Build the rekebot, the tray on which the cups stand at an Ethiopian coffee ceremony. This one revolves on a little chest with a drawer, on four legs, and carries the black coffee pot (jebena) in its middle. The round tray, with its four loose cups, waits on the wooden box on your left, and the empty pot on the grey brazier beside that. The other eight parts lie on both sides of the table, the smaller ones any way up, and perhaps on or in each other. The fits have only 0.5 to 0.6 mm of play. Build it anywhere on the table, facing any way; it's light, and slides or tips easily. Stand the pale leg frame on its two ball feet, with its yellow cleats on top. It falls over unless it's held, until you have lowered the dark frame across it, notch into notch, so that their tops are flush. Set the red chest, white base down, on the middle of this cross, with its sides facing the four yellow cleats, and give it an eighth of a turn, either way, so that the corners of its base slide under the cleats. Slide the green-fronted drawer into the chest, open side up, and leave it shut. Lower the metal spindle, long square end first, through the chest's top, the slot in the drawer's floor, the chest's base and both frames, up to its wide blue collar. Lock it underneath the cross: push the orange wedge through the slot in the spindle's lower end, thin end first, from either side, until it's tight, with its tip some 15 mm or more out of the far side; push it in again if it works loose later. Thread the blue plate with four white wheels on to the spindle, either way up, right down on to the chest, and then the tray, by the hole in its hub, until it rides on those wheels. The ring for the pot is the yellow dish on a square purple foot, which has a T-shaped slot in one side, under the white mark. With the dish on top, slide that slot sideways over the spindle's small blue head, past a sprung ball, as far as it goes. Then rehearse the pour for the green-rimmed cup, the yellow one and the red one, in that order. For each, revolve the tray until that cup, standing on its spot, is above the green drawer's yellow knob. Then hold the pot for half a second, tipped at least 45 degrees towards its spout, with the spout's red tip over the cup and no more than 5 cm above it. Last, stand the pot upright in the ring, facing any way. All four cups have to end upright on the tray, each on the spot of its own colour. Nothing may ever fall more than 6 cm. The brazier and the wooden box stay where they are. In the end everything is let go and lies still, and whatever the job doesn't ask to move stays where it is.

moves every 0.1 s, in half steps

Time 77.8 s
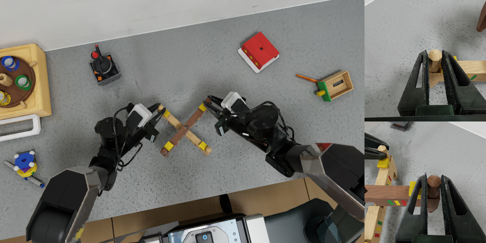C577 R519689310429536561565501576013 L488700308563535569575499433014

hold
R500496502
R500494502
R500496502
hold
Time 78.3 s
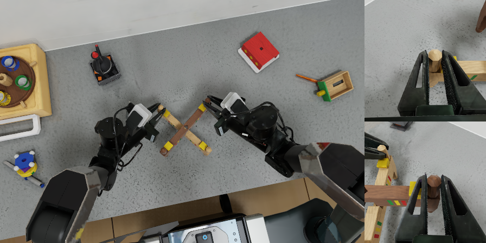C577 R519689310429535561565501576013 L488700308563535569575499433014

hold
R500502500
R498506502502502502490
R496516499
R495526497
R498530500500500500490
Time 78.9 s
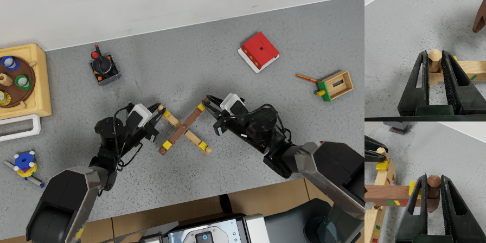C577 R518689310429532563566500575013 L488700308563535569575499433014

R502530502
R504524503
R502522500
R502522500496502497490
R502518500
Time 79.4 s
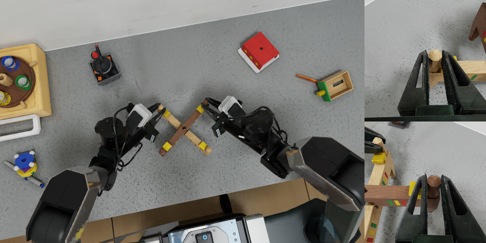C577 R518694310429533562566500575013 L488700308563535569575499433014

R504518501
R504516499
R504514499
R502514498
R502512498
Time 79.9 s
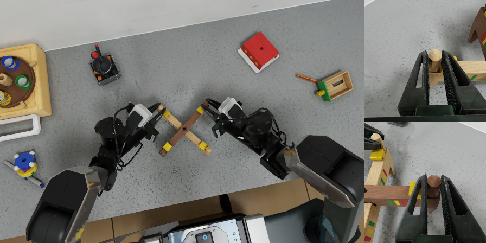C577 R518696310429532563566500575013 L488700308563535569575499433014

R502510500
R502508500
R502506500
R502506500
R502506500
R502506500
R502506500
R502504500
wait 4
R500502498
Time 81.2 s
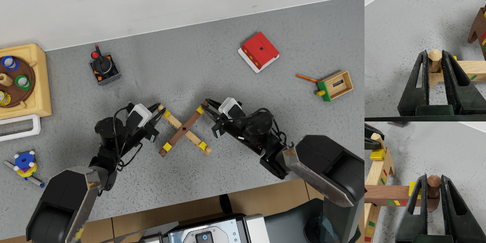C577 R518696310429532563566501575013 L488700308563535569575499433014

R497502495
R499502494
R497500493
R497496495
R497496495
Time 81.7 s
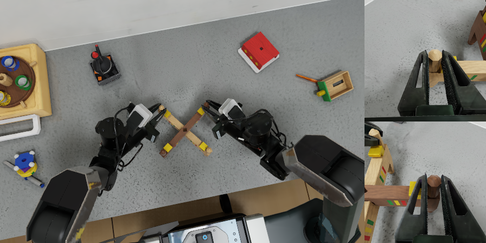C577 R519697309430534563567501574013 L489700308563535569574499433014

R497494495
R496496497
R495494497
R495494497
R496494497
R498496500
hold
R500502500
R500504502
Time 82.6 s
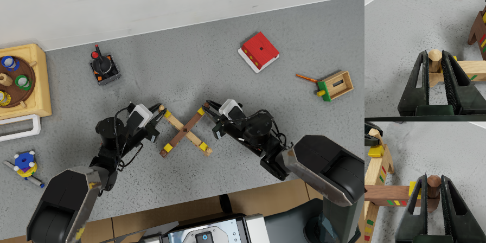C577 R519697309430533563567501574013 L489700308563535569574499433014

R502510502
R502514502
R502512502
R500510502
R500510500
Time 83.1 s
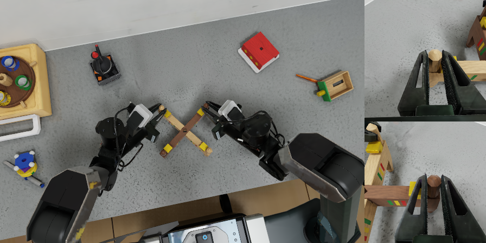C577 R519699309430533563567501574013 L489700308563535569574499433014

R500506500
R500504500
R502504502
R502504502
R502504500
R500504500
R500504500
hold
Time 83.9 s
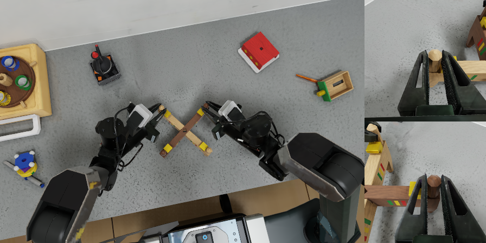C577 R519699309430532563567501574014 L489700308563535569574499433014

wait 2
R500502500500500500516 L500498500500500500516
R500502500500500500516 L500500500500500500516
R500502500500500500513 L500500500500500500513
R500496500
R500494502
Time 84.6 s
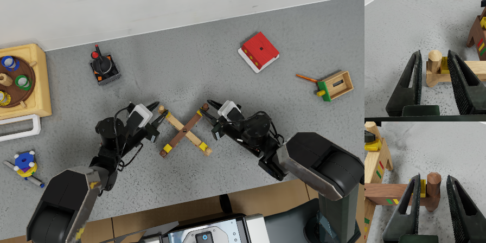C577 R519701309430533563567501574027 L489700308563535569574499433028

R502496500
R502496500
R507488495 L491490494
R513480488 L482482488
R530474483 L470474478500500502500
R542468482502500498500 L465470471499504506500
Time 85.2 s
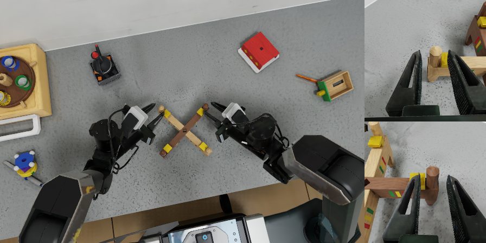C577 R522699307430534563567501574027 L486697305563536568574499432028

R557480511499504494511 L474478478497514514500
R563488541498506489511 L483484493495522517500
R573504574494512487518 L490488508492528519500
R580514589493514486512 L493492513490532518500
R583520598491514486517 L495490517493536515500
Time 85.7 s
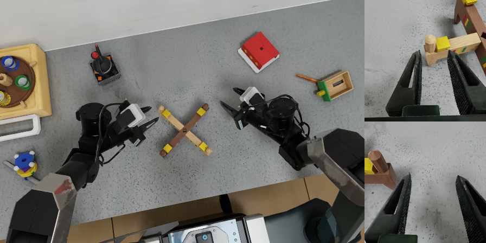C577 R537700318437545563570497571050 L483695302571551549554505416028

R582524600489514486511 L496492520493536513500
R583524598488514487516 L494498519490536508500
R585526596488512487511 L494496519491536504500
R585528596488512489515 L491494523494532499500
R583528596487514493510 L493496523495532495500
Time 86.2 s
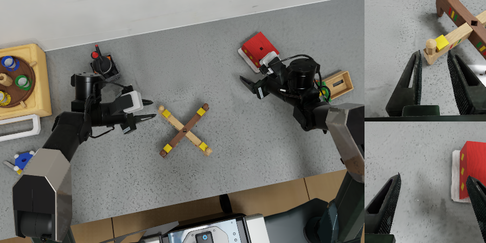C577 R555705340447557563576497565073 L483693305580556520523502403028

R580530589487512493514 L494498519496528491505
R577532583487512493510 L495500517496524489505
R561526561489510496509 L494500511498518491500
R545520541492506498505 L494500509499510494500
R521514518 L497500505
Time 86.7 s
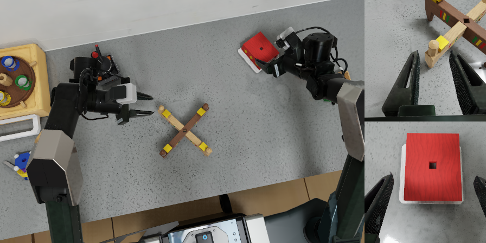C577 R569709355454564562580499560088 L482693307586551505506499400032

R509508508
R500504500
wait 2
R493506503
R486512507
R483524513
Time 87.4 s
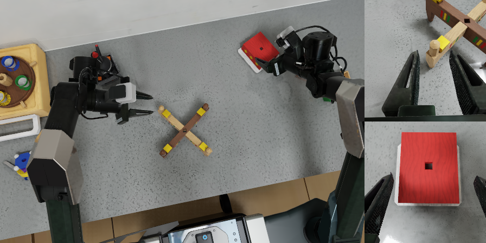C577 R569711356454564562580499560088 L482693308586551505506500400032

R481530515
R482532511
R486528509
R488522508
R488516508
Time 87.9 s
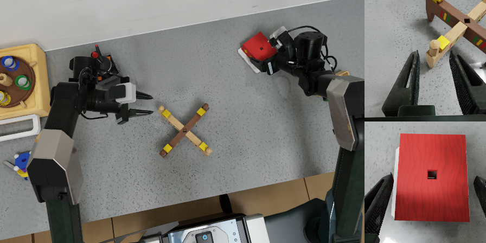C577 R566716359453564561579499561088 L482693308586551505506500400032

R488516508498500500500
R491512506
R493510507
R493510507
R493508505
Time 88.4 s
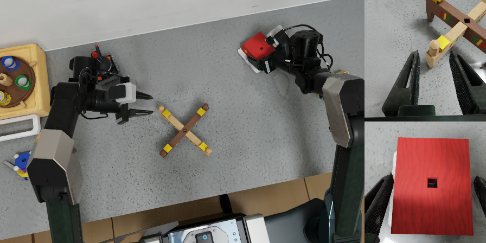C577 R564718361453564561579499561088 L482693308586551505506500400032

R494506501
R496504499498500500460
R498502502500500500460
R498500502500500500460
R498502500500500500460
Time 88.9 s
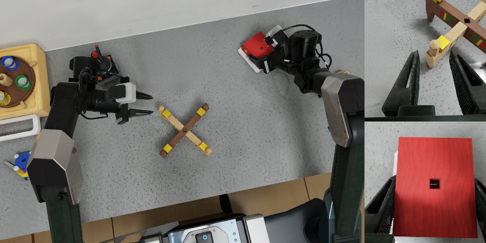C577 R564718361453564561579500561072 L482693308586551505506500400032

R498502500500500500460
R498502500500500500460
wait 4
R500486500 L506504499
R502472500 L515508497500502502500
R491448492 L525520495
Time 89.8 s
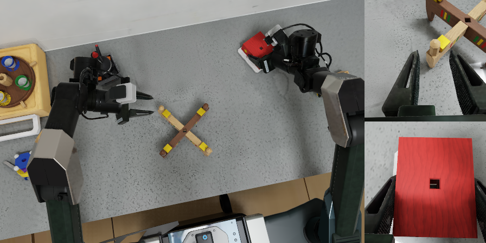C577 R564718360454566560579500561072 L482694308586551505506500400032

R483430484 L534528492
R466418475504498501490 L534528491
R456418467 L528522491
R453428460502496500490 L523512496
R452436454 L517508497
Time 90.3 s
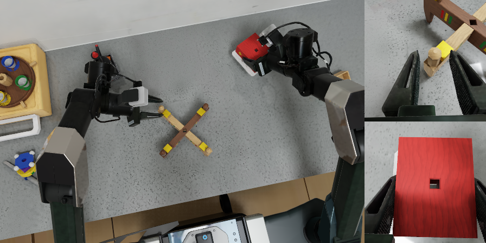C577 R556706353454567558579501561072 L488700307586551504505499400032

R454438452 L513506496
R453436448504496501490 L513504498
R467450463 L511502498
R464454464 L507502497500500500489
R460458457502498500490 L505502497500500500489
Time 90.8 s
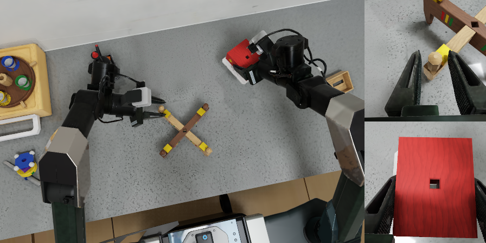C577 R547698343454568557578501562072 L490701307586551504505499400026

R452456446 L505500497500500500494
R461462460 L504498499
R461464462504494501490 L504498499500502500485
R456468455 L504500499500502502485
R450468445 L502500500500500500492
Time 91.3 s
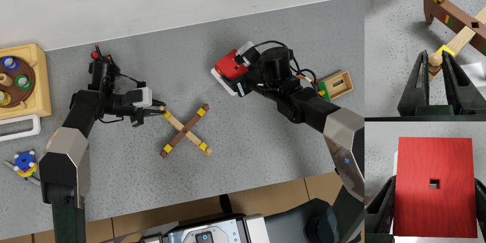C577 R537693333454569556578500563072 L490700307586551504505499400014

R458470457504494503490 L502498500500500500495
R460472455504494503490 L500500498500500500486
R459472451 L500502498500500500486
R450470441 L500502498500500500487
R460474455504494503490
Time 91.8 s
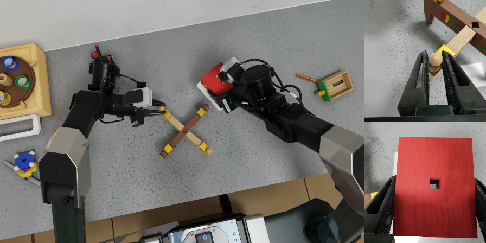C577 R527689321453569556576500565072 L490701307586551504505499400014

R460480455503494505490
R454486452504496503490
R446488442504496503490
R458488457503494505490
R460492457503494505490
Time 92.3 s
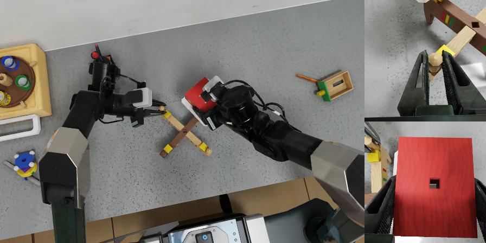C577 R517688311451567556575500567072 L490701307586551504505499400014

R456496453
R447500440502496502490
R456500453502494502490
R465504458502494502490
R471508462
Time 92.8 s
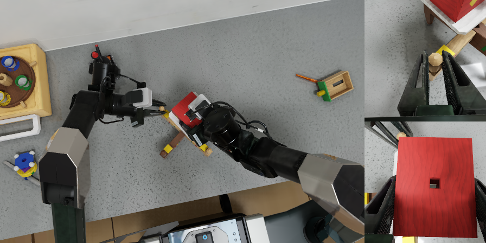C577 R509689301449566556574500568072 L490701307586551504505499400014

R474508464502498502490
R476506469
R485510481
R492514490
R495514495
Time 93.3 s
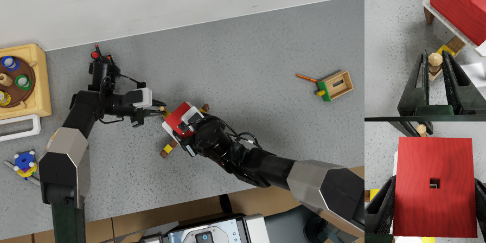C577 R504692295448565555573500569072 L490701307586551504505499400014

R497512495
R497510495
R498510498
R498510498
R500508500
